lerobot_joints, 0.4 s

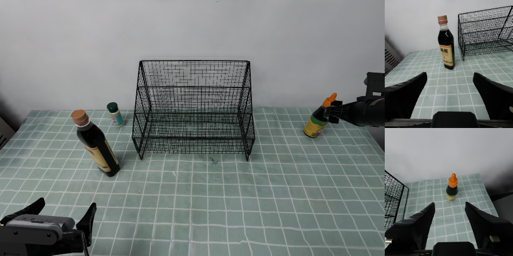R joints -13 85 -54 8 17 -9, 406 -376 180, 71 -12 -69, -16 -99 0, 66. L joints -1 1 1 -2 23 8, 173 293 145, 94 -1 -35, -6 -99 -14, 100. Camera 10 23 553, 69 1 -73, 0 -100 -2
{"right_j1.pos": -13.4, "right_j2.pos": 84.5, "right_j3.pos": -54.4, "right_j4.pos": 7.5, "right_j5.pos": 16.9, "right_j6.pos": -9.1, "right_grip.pos": 66, "left_j1.pos": -1.0, "left_j2.pos": 1.2, "left_j3.pos": 0.5, "left_j4.pos": -2.0, "left_j5.pos": 22.6, "left_j6.pos": 7.7, "left_grip.pos": 100}

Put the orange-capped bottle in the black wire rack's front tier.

{"right_j1.pos": -14.2, "right_j2.pos": 91.7, "right_j3.pos": -62.1, "right_j4.pos": 9.1, "right_j5.pos": 18.1, "right_j6.pos": -11.2, "right_grip.pos": 65, "left_j1.pos": -1.0, "left_j2.pos": 1.2, "left_j3.pos": 0.5, "left_j4.pos": -2.0, "left_j5.pos": 22.6, "left_j6.pos": 7.7, "left_grip.pos": 100}
